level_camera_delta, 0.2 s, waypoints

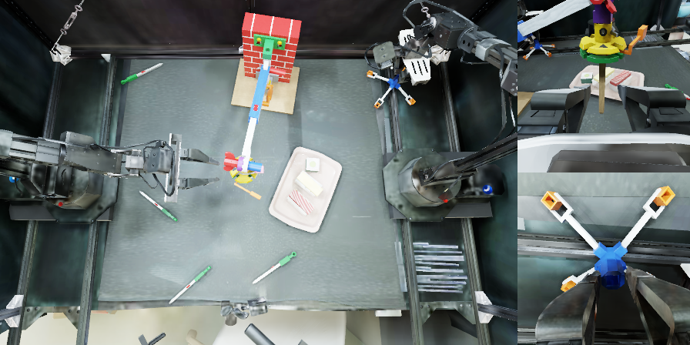R 417 803 480, 0 100 -2, -13 1 99, 20. L -94 700 172, 97 25 -2, -3 6 -100, 29. Camera 877, 1 97 23, 100 -1 0

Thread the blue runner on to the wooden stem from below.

R500475502501500500480 L494459492509505493506
